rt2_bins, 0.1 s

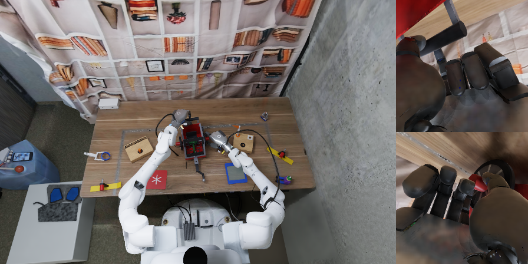R 659 -86 49, 42 42 -80, -86 -11 -51, 19, tips -45 -145 237, -46 -176 237, -11 -127 173, 11 -126 167, 23 -134 140. L 727 22 189, 28 -22 -93, 96 13 26, 17, tips -68 151 218, -69 178 220, -32 148 128, -13 151 125, 2 166 111. Camera -94 9 1419, 51 -2 -86, -4 -100 0

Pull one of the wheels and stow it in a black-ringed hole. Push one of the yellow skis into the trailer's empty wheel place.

0 128 125 128 128 128 128 255 128 128 128 128 128 128 128 128 128 128 128 128 128 128 128 128 128 128 128 128 128 255 128 128 128 128 128 128 128 128 128 128 128 128 128 128 128
